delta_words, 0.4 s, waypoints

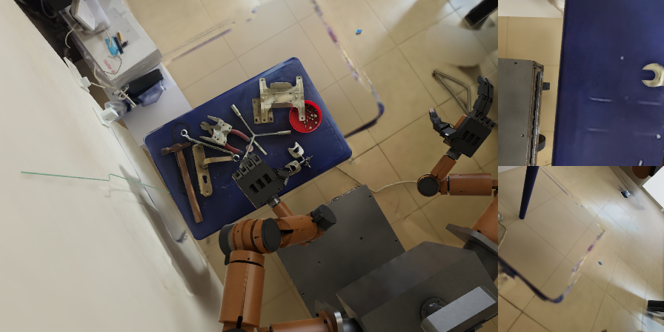R 742 1372 363, -35 63 69, -88 4 -48, 150, tips -94 -46 167, -184 -207 115, -160 -231 111, -37 -91 43, -19 -109 34. L 41 1437 129, 11 99 12, -96 8 27, 51, tips -94 73 149, -103 126 153, -79 143 150, -37 91 42, -18 109 35. Camera 1474, 0 99 10, 100 0 0

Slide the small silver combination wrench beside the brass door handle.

Ri500500500m500500500r500500500 L right 4 down 20 near 4 tipnear 6 tipright 2 close 7t500501499i504495499m503494494r500500500l500500499
